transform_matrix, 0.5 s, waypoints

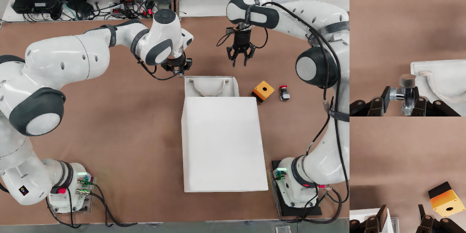R 534 -320 129, -55 -6 -84, 3 -100 6, 50. L 449 -3 202, 8 -12 -99, -4 -99 12, 36. Camera -95 12 1038, 36 1 -93, -2 -100 -2
right matrix: 0.837 0.027 -0.546 0.534 -0.009 -0.998 -0.063 -0.320 -0.547 0.058 -0.835 0.129; gripper: 0.050
left matrix: 0.996 -0.040 0.076 0.449 -0.031 -0.992 -0.123 -0.003 0.080 0.121 -0.989 0.202; gripper: 0.036

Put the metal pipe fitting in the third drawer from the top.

right matrix: 0.809 0.011 -0.587 0.535 0.006 -1.000 -0.010 -0.306 -0.587 0.004 -0.809 0.119
left matrix: 0.995 -0.006 0.101 0.445 0.004 -0.996 -0.091 -0.090 0.101 0.091 -0.991 0.209; gripper: 0.000
